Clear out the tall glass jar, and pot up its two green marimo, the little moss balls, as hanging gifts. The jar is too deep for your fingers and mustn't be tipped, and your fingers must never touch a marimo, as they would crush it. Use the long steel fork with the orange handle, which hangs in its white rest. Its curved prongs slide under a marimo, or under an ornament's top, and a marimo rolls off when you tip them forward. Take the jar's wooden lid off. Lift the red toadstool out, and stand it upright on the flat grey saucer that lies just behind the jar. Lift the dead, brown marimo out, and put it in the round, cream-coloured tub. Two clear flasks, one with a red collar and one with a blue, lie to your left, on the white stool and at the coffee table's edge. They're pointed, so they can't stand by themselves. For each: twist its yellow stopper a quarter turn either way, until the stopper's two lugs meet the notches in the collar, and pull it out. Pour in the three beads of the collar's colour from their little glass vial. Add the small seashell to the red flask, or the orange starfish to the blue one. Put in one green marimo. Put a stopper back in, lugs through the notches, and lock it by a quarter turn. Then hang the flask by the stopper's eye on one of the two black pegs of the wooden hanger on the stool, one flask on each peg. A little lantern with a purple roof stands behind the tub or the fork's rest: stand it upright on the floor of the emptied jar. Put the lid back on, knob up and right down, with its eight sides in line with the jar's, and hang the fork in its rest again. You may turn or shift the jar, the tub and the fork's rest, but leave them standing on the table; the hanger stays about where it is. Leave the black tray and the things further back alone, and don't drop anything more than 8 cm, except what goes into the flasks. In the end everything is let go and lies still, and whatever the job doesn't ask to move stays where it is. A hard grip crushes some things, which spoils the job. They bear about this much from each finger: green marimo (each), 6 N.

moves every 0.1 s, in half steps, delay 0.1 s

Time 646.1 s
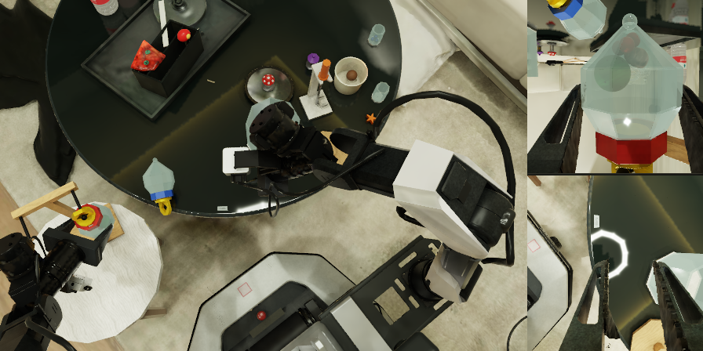C574 R498698311442581508498488599030 L421715293524557579404500529066

L497504510
L499502504
hold
hold
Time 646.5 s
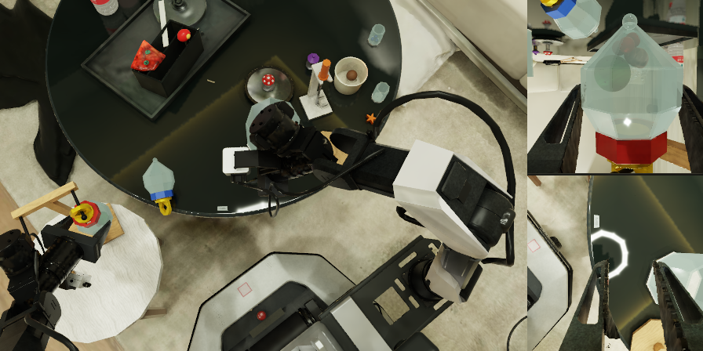C574 R498698311442581508498488599030 L420716295523557579404500528066

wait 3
L502506501
L502510501
L502514501
L503514500
L503510500500500500514
L503506500500500500513
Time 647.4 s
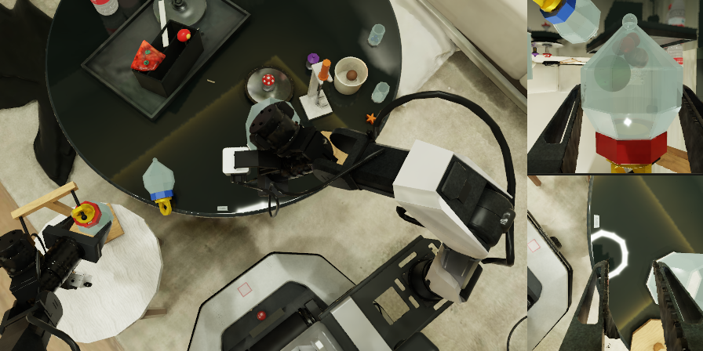C574 R498698311442581508498488599030 L420717295523557579404500528067

L503506500498500499510
L504508498
L502508497
L502506497
L502504497
L501504498
hold
L500510497
L501516496
L498530483
